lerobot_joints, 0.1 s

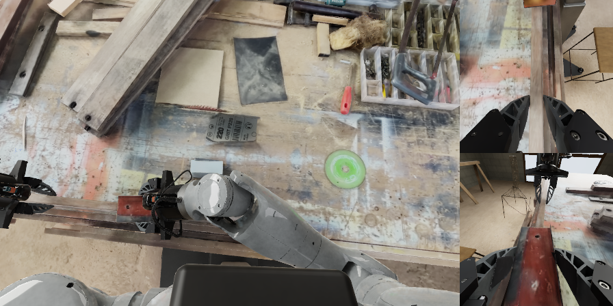R joints -84 -80 32 -112 -16 42 46, 178 231 88, -5 80 -60, 100 7 1, 63. L joints 14 15 17 -92 -13 -27 -63, 190 470 64, -2 -38 -93, -100 6 0, 21. Camera 101 22 824, 29 1 -96, 4 -100 0
{"right_j1.pos": -84.3, "right_j2.pos": -80.3, "right_j3.pos": 32.3, "right_j4.pos": -111.7, "right_j5.pos": -16.0, "right_j6.pos": 42.4, "right_j7.pos": 45.8, "right_grip.pos": 79, "left_j1.pos": 14.2, "left_j2.pos": 15.0, "left_j3.pos": 17.5, "left_j4.pos": -91.9, "left_j5.pos": -13.1, "left_j6.pos": -26.6, "left_j7.pos": -63.1, "left_grip.pos": 26}

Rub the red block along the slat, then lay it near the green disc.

{"right_j1.pos": -85.2, "right_j2.pos": -77.5, "right_j3.pos": 33.4, "right_j4.pos": -113.9, "right_j5.pos": -15.4, "right_j6.pos": 41.9, "right_j7.pos": 46.4, "right_grip.pos": 59, "left_j1.pos": 14.2, "left_j2.pos": 15.0, "left_j3.pos": 17.5, "left_j4.pos": -91.9, "left_j5.pos": -13.1, "left_j6.pos": -26.6, "left_j7.pos": -63.1, "left_grip.pos": 7}
